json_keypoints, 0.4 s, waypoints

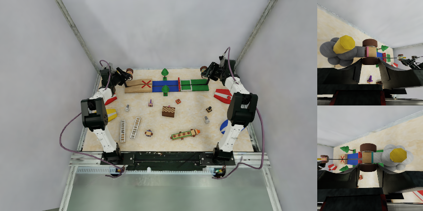R 547 -284 163, 78 37 -51, 1 -82 -57, 51. L 536 267 165, 86 -37 -33, -1 -68 74, 51. Camera -156 12 972, 49 4 -87, 1 -100 -4
{"right": {"points": [454.3, -327.6, 225.2, 547.1, -254.4, 183.9, 547.6, -312.8, 143.0]}, "left": {"points": [432.7, 312.1, 205.5, 536.2, 243.0, 191.6, 536.7, 291.2, 139.0]}}

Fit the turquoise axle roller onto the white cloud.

{"right": {"points": [454.3, -327.6, 225.2, 547.2, -271.3, 172.1, 547.4, -295.9, 154.9]}, "left": {"points": [432.8, 316.7, 198.9, 537.3, 260.8, 174.7, 537.5, 279.5, 151.1]}}
